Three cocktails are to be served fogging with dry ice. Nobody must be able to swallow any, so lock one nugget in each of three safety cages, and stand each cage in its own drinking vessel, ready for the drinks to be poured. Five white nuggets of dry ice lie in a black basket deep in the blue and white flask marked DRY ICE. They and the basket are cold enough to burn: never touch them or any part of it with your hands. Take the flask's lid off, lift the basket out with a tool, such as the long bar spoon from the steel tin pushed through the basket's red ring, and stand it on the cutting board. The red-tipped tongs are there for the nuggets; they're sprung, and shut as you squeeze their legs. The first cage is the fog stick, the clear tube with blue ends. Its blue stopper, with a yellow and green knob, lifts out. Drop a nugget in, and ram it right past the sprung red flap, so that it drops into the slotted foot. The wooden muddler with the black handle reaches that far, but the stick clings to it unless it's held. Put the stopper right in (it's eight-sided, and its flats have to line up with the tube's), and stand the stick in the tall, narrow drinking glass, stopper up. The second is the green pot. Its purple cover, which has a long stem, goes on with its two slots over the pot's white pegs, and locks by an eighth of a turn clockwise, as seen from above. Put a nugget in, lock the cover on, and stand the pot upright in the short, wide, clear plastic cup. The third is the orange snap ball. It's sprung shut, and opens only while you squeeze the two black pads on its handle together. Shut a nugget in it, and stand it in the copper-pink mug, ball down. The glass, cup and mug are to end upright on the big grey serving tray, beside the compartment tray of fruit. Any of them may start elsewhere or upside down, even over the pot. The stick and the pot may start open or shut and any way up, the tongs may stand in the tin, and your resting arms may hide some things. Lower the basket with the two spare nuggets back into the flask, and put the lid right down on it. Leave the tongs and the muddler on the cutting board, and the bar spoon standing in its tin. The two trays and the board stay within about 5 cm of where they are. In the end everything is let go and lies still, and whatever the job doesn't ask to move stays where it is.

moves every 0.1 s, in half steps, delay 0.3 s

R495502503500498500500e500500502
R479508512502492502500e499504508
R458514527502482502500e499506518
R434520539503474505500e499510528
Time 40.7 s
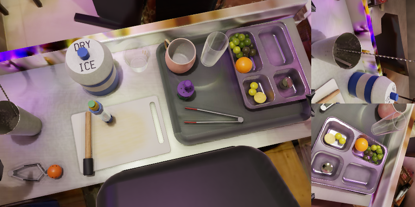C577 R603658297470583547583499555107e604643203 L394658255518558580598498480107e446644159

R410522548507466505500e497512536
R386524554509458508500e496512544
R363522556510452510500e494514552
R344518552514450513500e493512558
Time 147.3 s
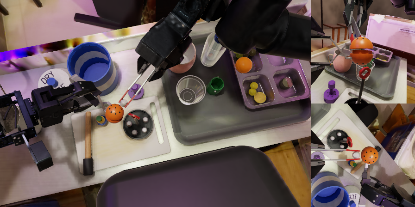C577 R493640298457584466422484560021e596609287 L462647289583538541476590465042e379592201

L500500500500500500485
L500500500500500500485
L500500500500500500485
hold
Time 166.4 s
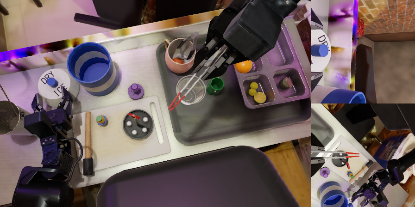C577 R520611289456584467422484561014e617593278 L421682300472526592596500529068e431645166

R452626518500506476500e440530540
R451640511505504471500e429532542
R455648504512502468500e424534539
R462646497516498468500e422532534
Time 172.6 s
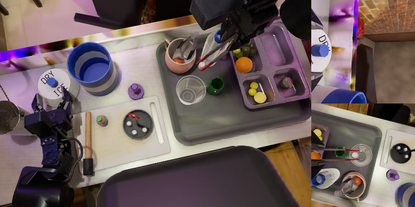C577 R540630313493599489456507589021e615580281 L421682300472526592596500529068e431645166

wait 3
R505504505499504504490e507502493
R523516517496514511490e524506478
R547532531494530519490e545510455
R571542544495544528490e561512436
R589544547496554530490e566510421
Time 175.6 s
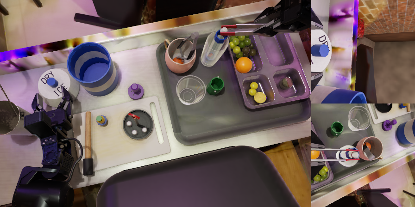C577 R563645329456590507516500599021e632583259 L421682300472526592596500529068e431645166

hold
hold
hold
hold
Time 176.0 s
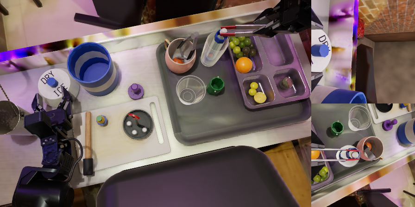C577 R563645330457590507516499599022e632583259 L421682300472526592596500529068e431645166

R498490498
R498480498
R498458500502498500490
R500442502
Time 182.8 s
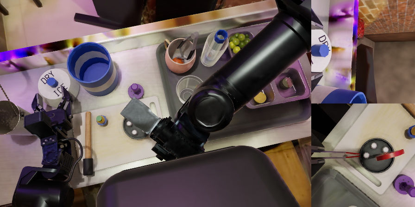C577 R506674259496600503562500578015e573581299 L421682300472526592596500529068e431645166

hold
hold
hold
R497510504500500500506
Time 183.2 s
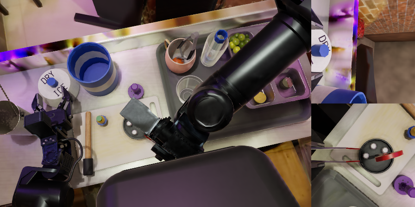C577 R506673259495600503562500578025e573581299 L421682300472526592596500529068e431645166

R490520508
R493518505
R495520505
R493524507500500498500
R490528508
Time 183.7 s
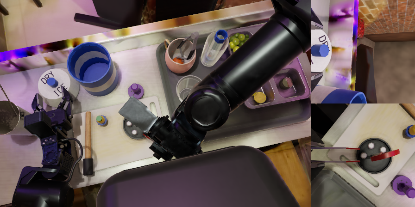C577 R505676260495600504562500578025e571583299 L421682300472526592596500529068e431645166

R493518503
R495518503
R493524505
R493524505e498526498
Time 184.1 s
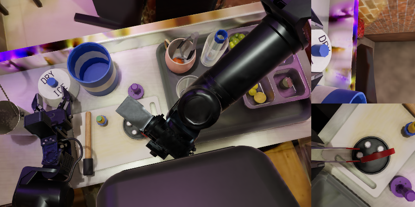C577 R503680262496600504563499578025e569585299 L421682300472526592596500529068e431645166

R495518503e502526498
R498510500
hold
R502500502500500500490
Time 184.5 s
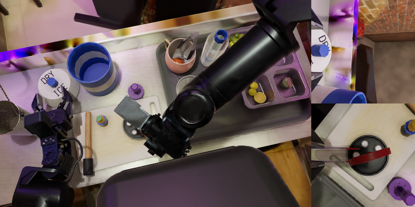C577 R501683263496600504562499578025e568587299 L421682300472526592596500529068e431645166

hold
R502500502500502500486
R502500502500502500489
R502500500500500500490
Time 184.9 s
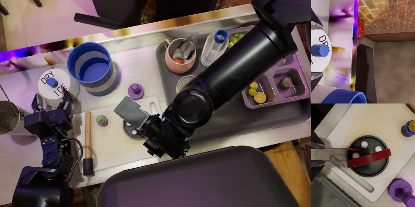C577 R501684263496600504562500578021e568589299 L421682300472526592596500529068e431645166

R500500500500500500490
R500494500
R502488500
R505466497
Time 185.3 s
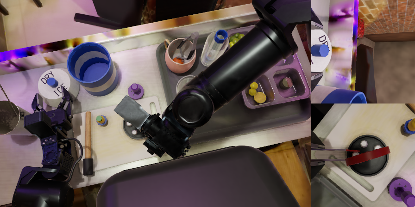C577 R501684263496600504563499578021e568588299 L421682300472526592596500529068e431645166

R509448496
R514432501
R521424506504498501490
R537422519506498503490
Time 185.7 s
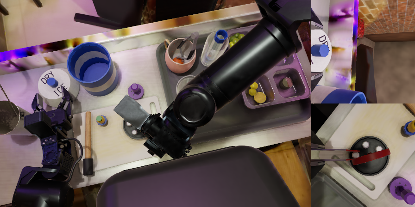C577 R502678262497600503563500578021e570585299 L421682300472526592596500529068e431645166

R549426530508496503490
R560428540508498503490
R561428542509496504490
R548444535508498503490
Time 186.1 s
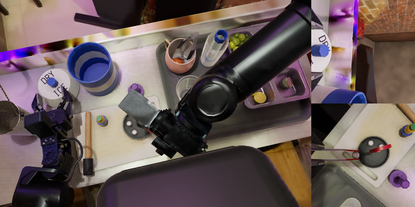C577 R509663264496600505561498579021e580576297 L421682300472526592596500529068e431645166

R534458525506500503490
R518478513
R505492505
hold
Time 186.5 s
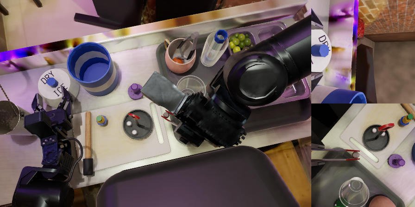C577 R519652270494599509560496580021e593568293 L421682300472526592596500529068e431645166

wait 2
R505500507e509498496
R518506532502498502490e527496487
R541514563501500504490e552494471
R570518582e573494459
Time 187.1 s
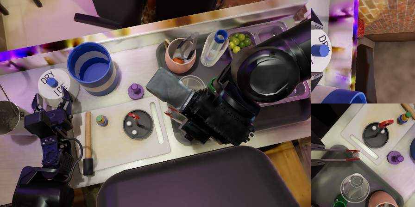C577 R520651271494599510559496580021e598567290 L421682300472526592596500529068e431645166

R599522590e581498446
R623524580497504495490e583504438
R639524562491508492490e577510437
R636524544490510490490e566514441
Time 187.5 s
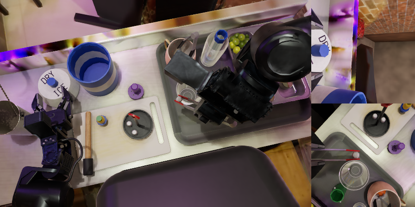C577 R533655284491599510558497582021e608567283 L421682300472526592596500529068e431645166

R616520524490510490490e550514452
R573512510493508495490e530510469
R529504505496506499490e513504486
R508500503
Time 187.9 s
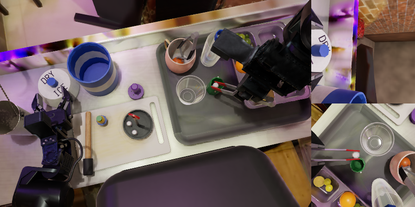C577 R559660293498600502560499580020e621568273 L421682300472526592596500529068e431645166

hold
hold
hold
R497504504
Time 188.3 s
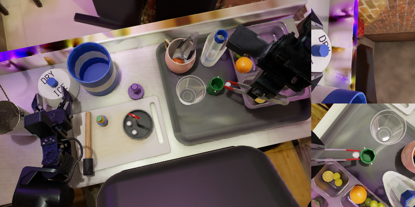C577 R563661294498600501562500578020e623569271 L421682300472526592596500529068e431645166

R493508507
R486514512
R481516515
R488510510
R488512510
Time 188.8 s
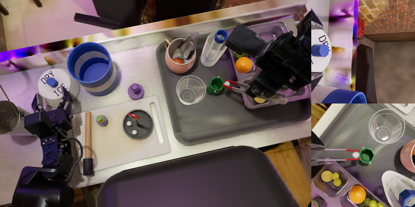C577 R561662295498600501563501578020e622569272 L421682300472526592596500529068e431645166

R485516514
R488522508
R495526503
R498522498
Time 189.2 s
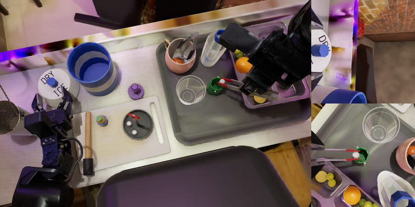C577 R558664298498600501563501578020e619569275 L421682300472526592596500529068e431645166

R500518498
R500510498
R500506498
R500504498500498498509
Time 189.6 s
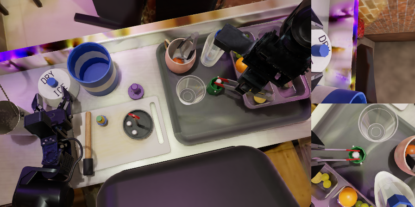C577 R558668298498600501563500578020e617570277 L421682300472526592596500529068e431645166

R500502498
hold
hold
hold
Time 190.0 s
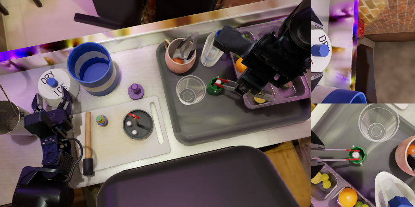C577 R558669298499600501562500578021e617570277 L421682300472526592596500529068e431645166

R498492498
R498480498
R500460502502500500490
R499446504
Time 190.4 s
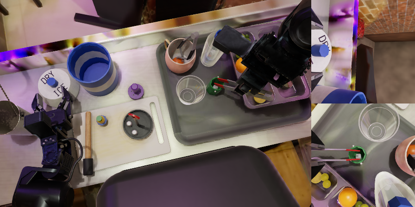C577 R558668298499600501562500578021e617569277 L421682300472526592596500529068e431645166

R499452508502500502489
R499464508502500502492
R497480504502502500494
R499492504502500500495
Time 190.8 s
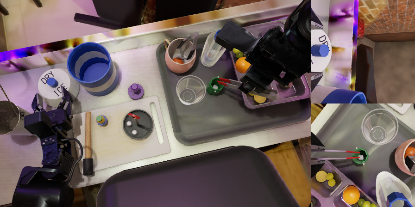C577 R558660297499600500562500579015e618567276 L421682300472526592596500529068e431645166

hold
hold
R500500502500500500504
R500500502
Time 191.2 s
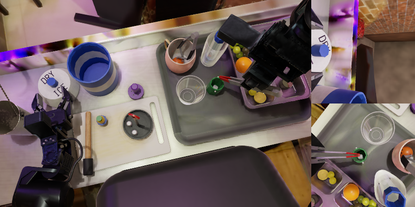C577 R558658298499600501562500579014e618565275 L421682300472526592596500529068e431645166

R474502495504492503500e492502509
R407506475512470512500e470508531
R331506434520444526500e443518555
R290496382517430540500e427532564
R302482351510434545500e430542558
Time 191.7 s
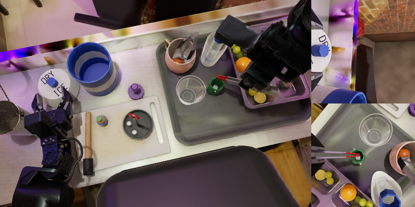C577 R550658297495600506556498583014e615567278 L421682300472526592596500529068e431645166

R368480378502456535500e450536538
R445490437499480516500e479520516
R487498483499494504500
hold
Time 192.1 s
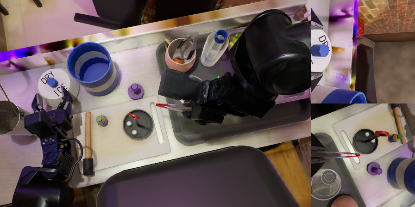C577 R514655275465593508518499598014e605571287 L421682300472526592596500529068e431645166

hold
hold
R500500500500500500514
R500500500500500500508
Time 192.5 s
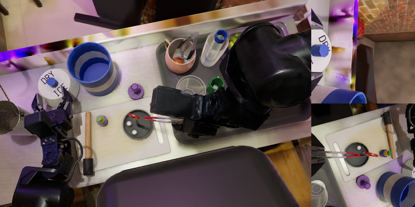C577 R512655273463593506515499599014e603573289 L421682300472526592596500529068e431645166

hold
hold
hold
hold
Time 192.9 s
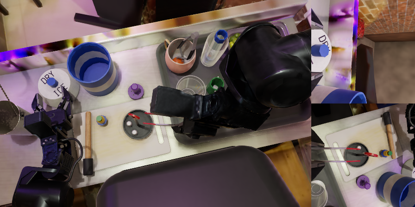C577 R512655273463593506515499599025e603573289 L421682300472526592596500529068e431645166

R494508501500500500507
R487516502
R482522501
R480522500
R482520501
